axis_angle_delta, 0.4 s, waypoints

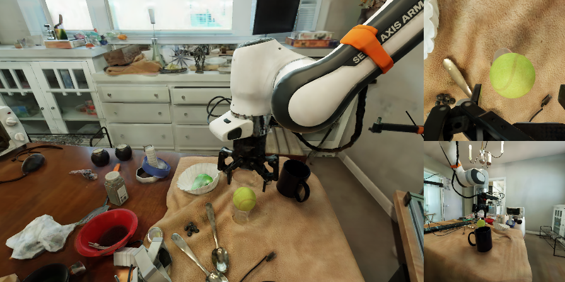R 520 141 133, -3 0 -100, -98 -21 2, 87. Camera 382 530 511, 46 -73 -51, -85 -53 -1

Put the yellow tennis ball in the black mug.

position: 0.2 -0.2 -3.8; rotation: -0.34 -0.93 0.16 1.9; gripper: 8.8
